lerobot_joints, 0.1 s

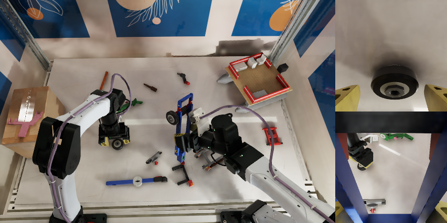R joints 31 67 40 -5 -19 9, 276 -72 181, 51 70 -50, 65 -70 -31, 64. L joints -18 119 84 -69 6 -24, 301 188 25, -26 -2 -96, 13 -99 -1, 64. Camera -37 -10 905, 48 -1 -88, -2 -100 0
{"right_j1.pos": 31.2, "right_j2.pos": 66.7, "right_j3.pos": 40.2, "right_j4.pos": -5.4, "right_j5.pos": -18.9, "right_j6.pos": 9.3, "right_grip.pos": 69, "left_j1.pos": -17.8, "left_j2.pos": 119.0, "left_j3.pos": 83.8, "left_j4.pos": -68.7, "left_j5.pos": 5.9, "left_j6.pos": -23.8, "left_grip.pos": 69}

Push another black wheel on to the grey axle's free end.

{"right_j1.pos": 31.2, "right_j2.pos": 66.7, "right_j3.pos": 40.2, "right_j4.pos": -5.4, "right_j5.pos": -18.9, "right_j6.pos": 9.3, "right_grip.pos": 25, "left_j1.pos": -18.3, "left_j2.pos": 118.9, "left_j3.pos": 81.9, "left_j4.pos": -66.3, "left_j5.pos": 6.3, "left_j6.pos": -23.7, "left_grip.pos": 70}
